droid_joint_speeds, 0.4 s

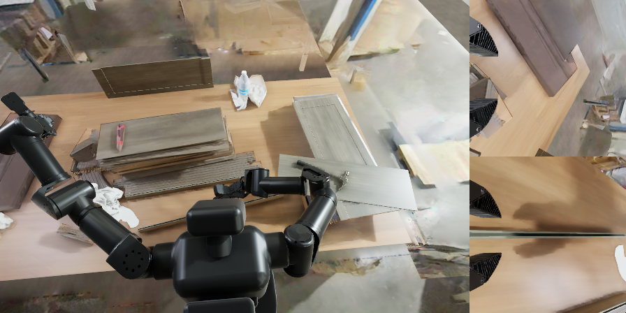R joints 111 -140 -79 -106 -41 23 27, 330 48 49, -11 66 -74, 99 17 0, 45. L joints -103 50 -31 -34 56 73 33, 583 729 485, 54 54 -64, 71 -70 0, 54. Camera -175 -42 1289, 55 -3 -83, -8 -100 -2

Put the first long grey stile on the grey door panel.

[0.06, -0.07, 0.02, 0.09, 0.03, -0.04, -0.02, 0.61, 0.00, 0.00, 0.00, 0.00, 0.00, 0.00, 0.00, 0.48]
